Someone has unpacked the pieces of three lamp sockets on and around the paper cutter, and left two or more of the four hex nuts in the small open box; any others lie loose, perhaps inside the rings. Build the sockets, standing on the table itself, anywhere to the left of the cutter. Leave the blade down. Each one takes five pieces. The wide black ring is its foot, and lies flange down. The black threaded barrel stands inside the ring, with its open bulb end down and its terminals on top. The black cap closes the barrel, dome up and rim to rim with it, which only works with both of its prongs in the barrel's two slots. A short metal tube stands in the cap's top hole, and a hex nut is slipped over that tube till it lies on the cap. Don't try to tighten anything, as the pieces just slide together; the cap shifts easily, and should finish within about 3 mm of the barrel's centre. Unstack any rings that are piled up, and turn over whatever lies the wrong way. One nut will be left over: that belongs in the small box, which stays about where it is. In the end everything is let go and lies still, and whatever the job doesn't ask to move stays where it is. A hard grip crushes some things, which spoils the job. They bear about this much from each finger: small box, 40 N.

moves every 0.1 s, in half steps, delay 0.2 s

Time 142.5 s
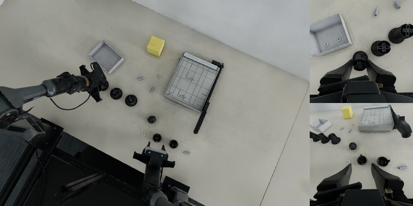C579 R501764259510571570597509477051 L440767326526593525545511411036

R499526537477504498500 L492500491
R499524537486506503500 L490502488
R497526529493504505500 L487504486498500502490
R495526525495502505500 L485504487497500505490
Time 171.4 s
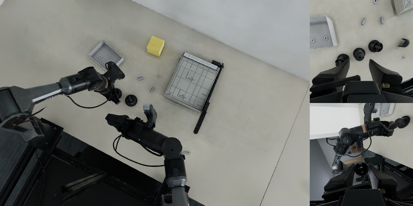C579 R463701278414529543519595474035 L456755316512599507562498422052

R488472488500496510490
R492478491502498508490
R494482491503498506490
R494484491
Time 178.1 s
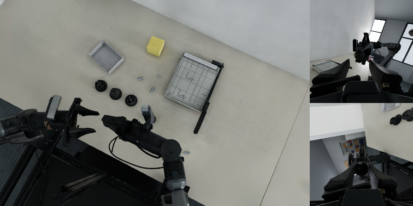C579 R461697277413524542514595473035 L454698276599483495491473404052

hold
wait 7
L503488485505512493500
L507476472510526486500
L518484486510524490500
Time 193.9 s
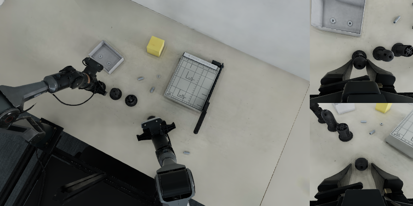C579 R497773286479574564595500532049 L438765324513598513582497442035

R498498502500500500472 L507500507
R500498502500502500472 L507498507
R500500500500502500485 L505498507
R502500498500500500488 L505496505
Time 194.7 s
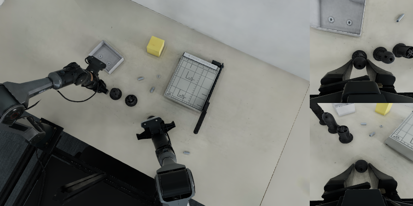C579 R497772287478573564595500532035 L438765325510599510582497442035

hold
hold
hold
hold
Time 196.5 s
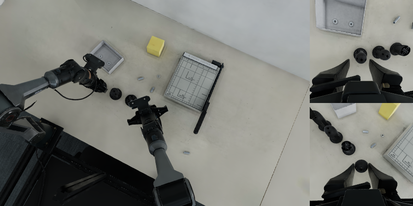C579 R487758298488589544594496535035 L436758325510599509582497443052

R477506498490496500490 L472472514507494495500
R480502502494496499490 L475480509506496497500
R482502503494496499490 L478484504504496497500
R486502503 L482486503
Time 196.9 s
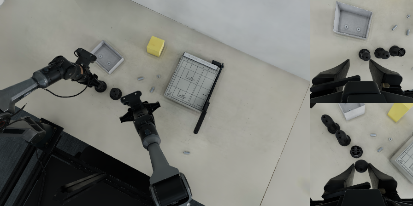C579 R482758299485590540593498538035 L432752329513598514584497446052

R488502500 L482488501504496497500
R488502500 L482488501
R488502500496498499490 L484488503504496497500
R492502502 L488492502
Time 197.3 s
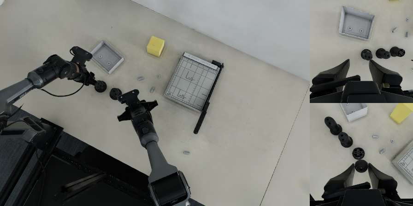C579 R480757299485590540592499539035 L430750330514598516585496448052

R498504500 L492496500
R500504500 L493498497
R500504498 L493500495
R500504498 L495500495
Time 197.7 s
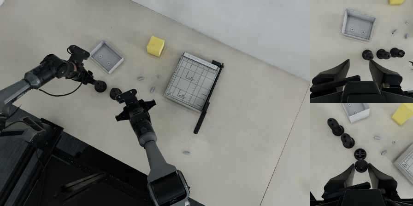C579 R478757300484590540592499539035 L429749331514597517586496449052

R502504498 L495500495
R502504498 L495500497
hold
hold
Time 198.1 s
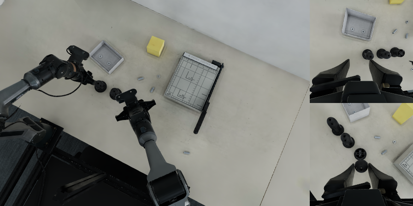C579 R478758299485591538592499539035 L429749330515597517586496449052

hold
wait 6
R499500506500498500490
R498502513
R492502522
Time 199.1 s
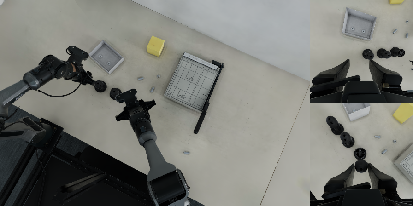C579 R478758300485591538592499540035 L428749330514597517586496449052

R489504529
R486506531
R485506527
R489504518
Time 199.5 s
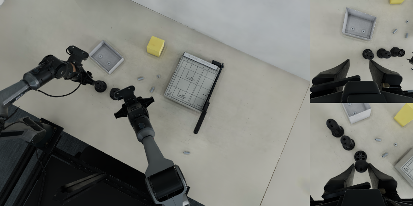C579 R476758304484591538591499540035 L428749330514597517586496449052

R492504514500498502490
R494506511
R494504509
R495504507
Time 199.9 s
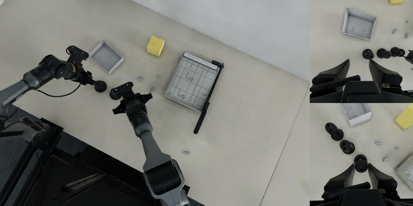C579 R475760307484591537591499541035 L428749330514597517586496449052

R497506505
R497506505
R497508505
R499506504
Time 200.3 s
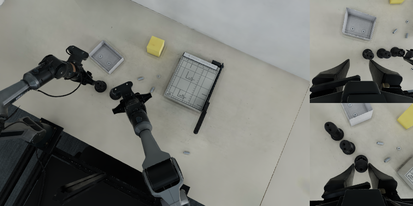C579 R474761307484592537591499541035 L428749330514597517586496449052

R499504504
R498504502
R500506500
R500508498
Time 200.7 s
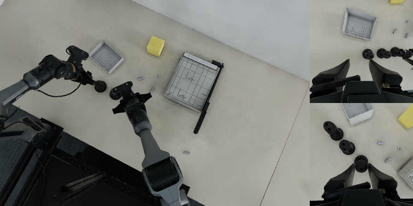C579 R474761307484591537591500541035 L428749330514597517586496449052

R500508498
R500506498
R500504500
hold
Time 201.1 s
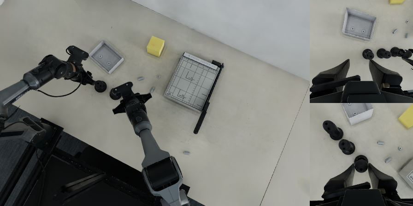C579 R474762307484591537591500541035 L428749330514597517586496449052

hold
R498504502
R498504502
R500506500
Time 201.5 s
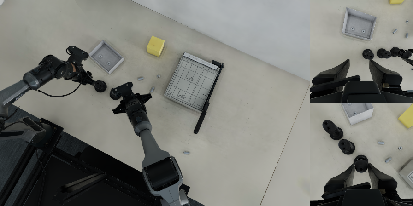C579 R474762307484591538591500541035 L428749330514597517586496449052

R502506498
R502502498
R501502496
R503502493
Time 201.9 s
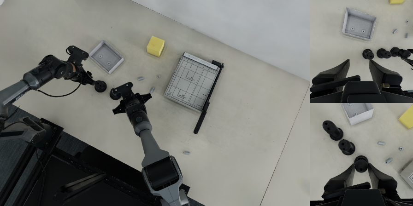C579 R474763307483591538591500541035 L428749330514597517586496449052

R502502491
R504502491
R504504491
R506506489495500497490
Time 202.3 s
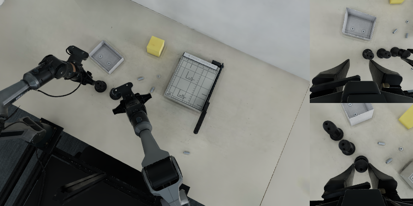C579 R474763307483591539591500541035 L428749330514597517586496449052

R507508484491500494490
R509510484484500493490
R511512482480500492490
R510510486478500490490
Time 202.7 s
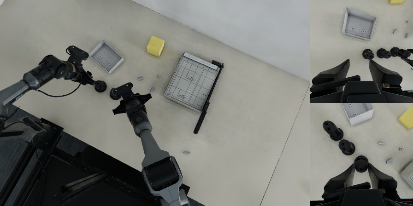C579 R474763307483591538591500541035 L428749330514597517586496449052

R505506493480500490490
R507506493480500490490
R506508491478502490490
R507508493480500490490
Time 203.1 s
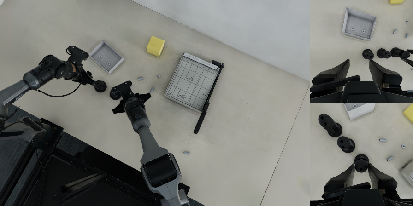C579 R474764306487595529591500541035 L428749330514597517586496449052

R507508495480500490490
R507508497482502491490
R506508499486502490490
R504506501491502494490
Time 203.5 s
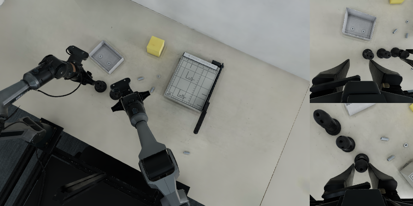C579 R474764307490597520591500542035 L428749330514597517586496449052

R504506501495500495490
R506504501
R506504499
R506504497
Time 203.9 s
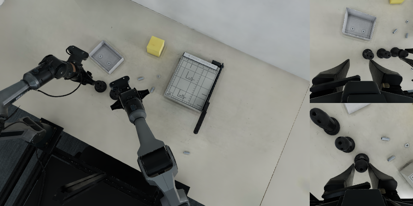C579 R474765307491598518591500541035 L428749330514597517586496449052

R507504497
R507504497
R506504497
R506504497
R506504497
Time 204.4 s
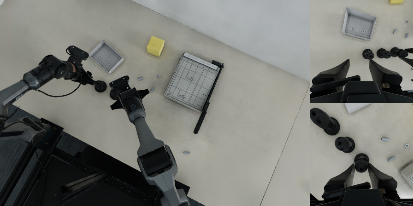C579 R474765307492598518591500542035 L428749330514597517586496449052

R506502499
R504502499
R504502499
hold
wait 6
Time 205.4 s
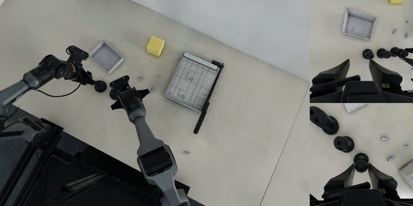C579 R474765307493598517591499541035 L428749330514597517586496449052

hold
R500500500500500500517
R500500500500500500517
R498500500500500500512
R496494501
R494492501
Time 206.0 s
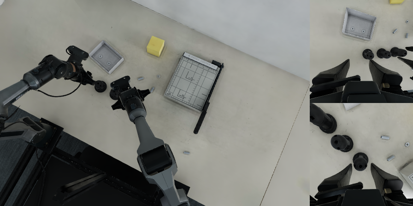C579 R475766307494599516591499541051 L428749330514597517586496449052

R494492501
R494492501
R494492501
R496494501
R498484498500500502500
R501476494498500500500
R505464493496506501500
R507452495494510499500
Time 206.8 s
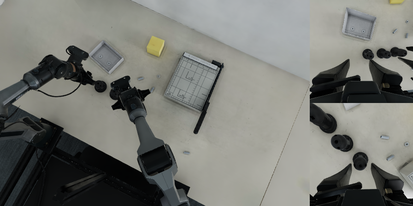C579 R475765307494598516591499541051 L428749330514597517586496449052

R511454506496524503472
R516460517499534504472
R527478523499544504485
R536490528498550502500
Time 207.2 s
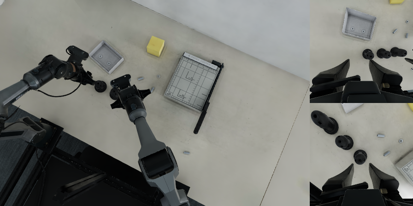C579 R476758306495599514595500532026 L428749330514597517586496449052

R542502527496552501500
R544510526494552501500
R545516522492552502500
R547516522492552502500
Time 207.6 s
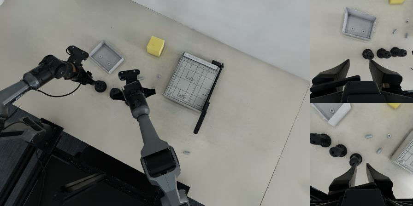C579 R481756311497599515600502505025 L428749330514597517586496449052

R545516520494552499500
R545516520494552499500
R544516518494552499500
R544514516494548499500
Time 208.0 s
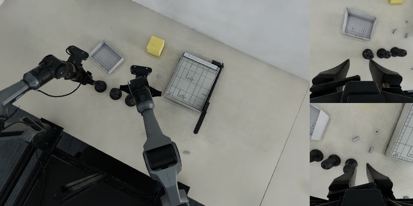C579 R488758314500599513597503476025 L428749330514597517586496449052

R532512510496534499500
R522518506498522498500
R515522505498514498500
R513526506498512498500
